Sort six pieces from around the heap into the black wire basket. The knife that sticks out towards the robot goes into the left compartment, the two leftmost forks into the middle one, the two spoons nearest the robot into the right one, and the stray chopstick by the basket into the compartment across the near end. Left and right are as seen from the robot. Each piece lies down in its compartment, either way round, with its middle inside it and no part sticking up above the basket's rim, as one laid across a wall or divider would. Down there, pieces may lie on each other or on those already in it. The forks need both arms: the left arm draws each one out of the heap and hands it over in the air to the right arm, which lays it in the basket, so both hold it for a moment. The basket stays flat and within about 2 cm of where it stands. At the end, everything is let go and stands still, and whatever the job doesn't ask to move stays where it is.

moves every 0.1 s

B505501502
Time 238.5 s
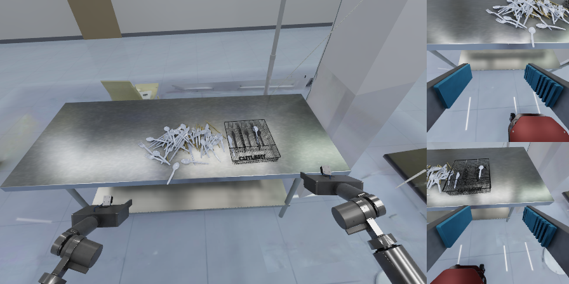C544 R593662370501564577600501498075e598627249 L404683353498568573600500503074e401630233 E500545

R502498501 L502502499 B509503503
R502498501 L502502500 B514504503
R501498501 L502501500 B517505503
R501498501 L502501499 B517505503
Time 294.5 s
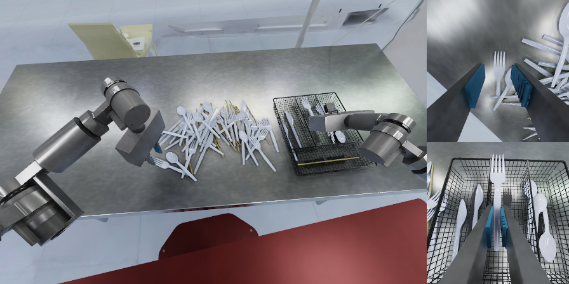C560 R593649360491578562599500514009e639604265 L455651323500600500536500593036e416591275 E489560

R510527505501503500492
R505526502
R501523500
R499515499
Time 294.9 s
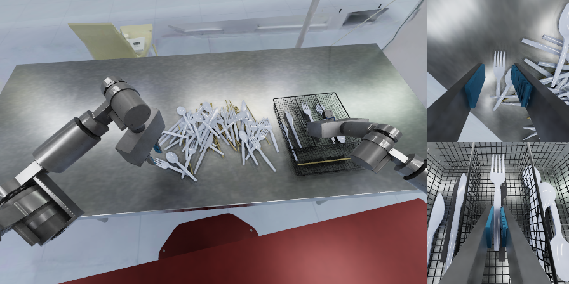C560 R595659361493578562599499512009e638606261 L455651323500600500536500593036e416591275 E489560

R500509499
R500504500500500500514
R500501500500500500512
R500501500500500500505
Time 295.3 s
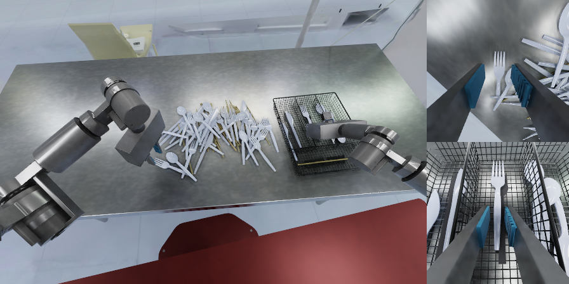C560 R595660361493578562599499512021e638606261 L455651323500600500536500593036e416591275 E489560

hold
hold
hold
R500492500 L499508501
R500484500 L498516502500501500500
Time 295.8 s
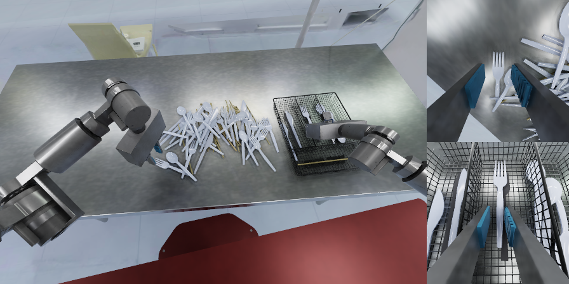C560 R594659360492578562599500512021e638606261 L455653324500600500537500593036e416591274 E489560

R500476500 L498522502500502500500
R501469501 L497527503
R500474501 L498522502499501500500
R500480500 L499516501
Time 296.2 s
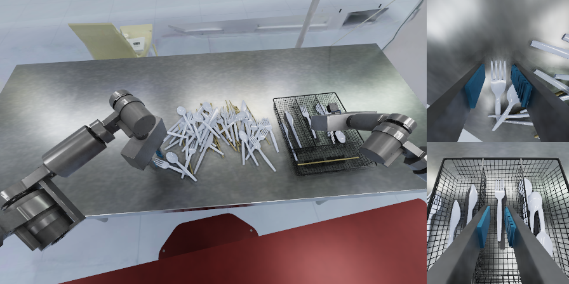C560 R594648360492578562599500512021e640604264 L453663325500600499539501592036e416593273 E489560

R501490500 L500509500
L500505500
L500503500500500500464
L500501500500500500464
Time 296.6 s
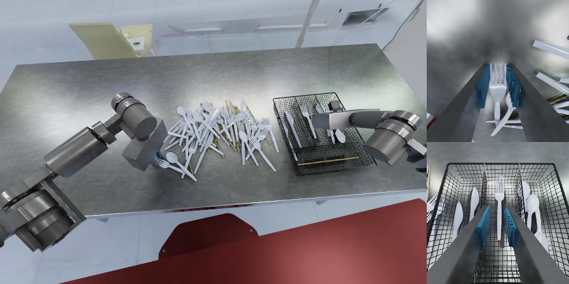C560 R594646360492578562599500512021e640603265 L454664325500600500539500592022e417593273 E489560

L500501500500500500479
L500501499500500500479
L500501499500500500479
hold
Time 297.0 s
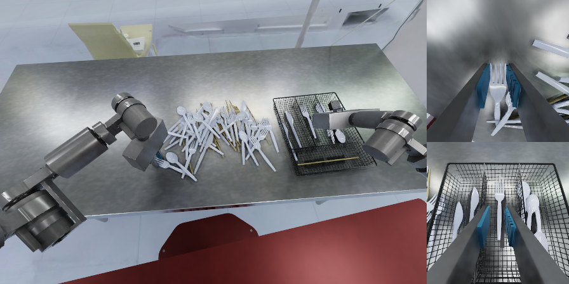C560 R594646360492578562599500512021e640603265 L454664325500600500539500592022e417593273 E489560

hold
hold
R489499495499497500500 L498499501501500501490
R478498490499494500500 L496497502
R463496484498490500500 L490498504501500502490
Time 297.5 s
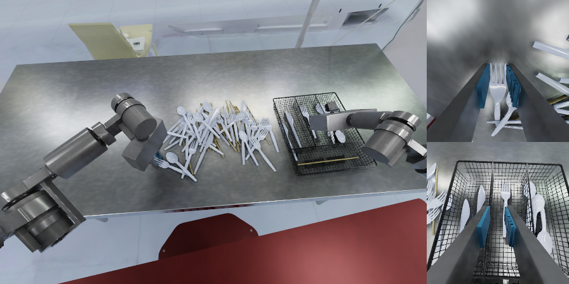C560 R588645357489579560598500519021e639604267 L453664325499600500539500592022e416593273 E489560

R451495478497487499500 L484498507
R443493475497486499500 L480498509
R439493473496485499500 L478498510500500501490
R438493473497484499500 L481490508
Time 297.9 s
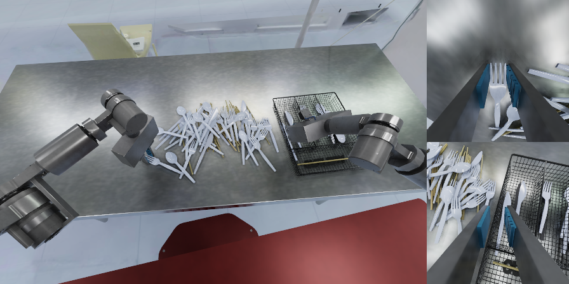C560 R563642346478582552592500540021e629607275 L444663328496600500540501592022e412592274 E489560

R438492473497484499500e459514521 L485482507
R438492472496484499505e453513522 L498472499
R436492472497484499505 L511464491
R437493473498484498500 L523467482499500498490
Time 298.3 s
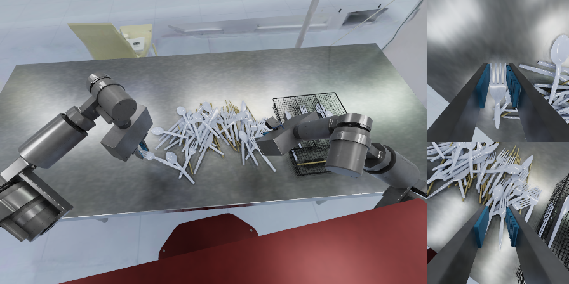C560 R536639333468585541579500561025e610611285 L445650327497600500539501592022e411589275 E489560

R438492473497484498500 L533471475499500497490
R438491472497484498500 L529478477
R438492472498484497500e445494514 L522485482499500498490
R438492472498484497500e445490511 L511493491
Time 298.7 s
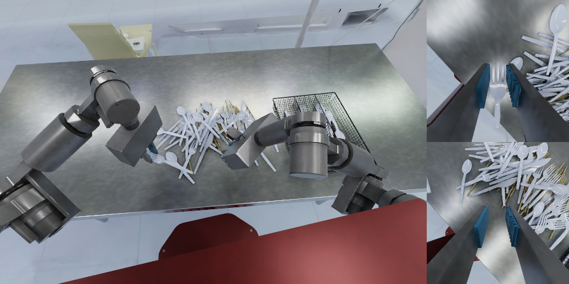C560 R510635320463588529562500579025e587608292 L456641319500600500539500592022e416589275 E489560

R437491471498484498500 L503499498
R442492473498485497505
R446493475498486497505
R459494481499489499500e472477512
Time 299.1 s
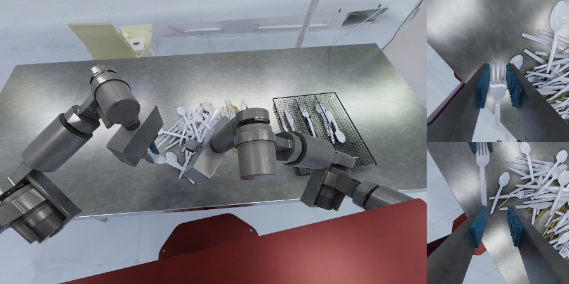C560 R486632309461590517543501590029e568601296 L456641318501600500539500592022e416589275 E489560

R471496487499492499500e483479513
R487499495500497499500
R497499498
hold
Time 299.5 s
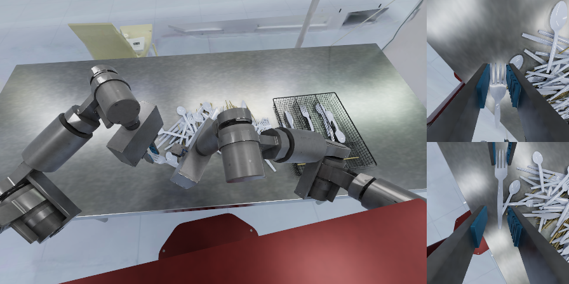C560 R480631306461591515538501592029e564596298 L456641318500600500539500592022e416589275 E489560

hold
hold
R497506503
R494512506
R492515507500501500500
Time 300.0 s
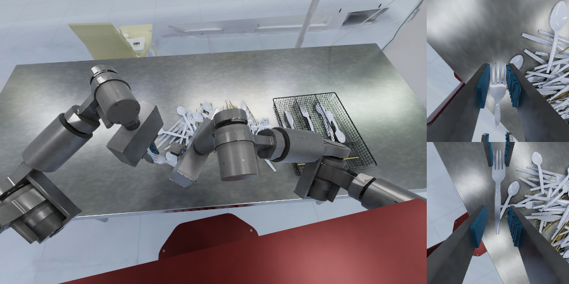C560 R479634308461591516539500592029e564596298 L456641318500600500539500592022e416589275 E489560

R491518507e500496505
R493514504500501499495e501494507
R496508503500501499495
R498504501500500500474
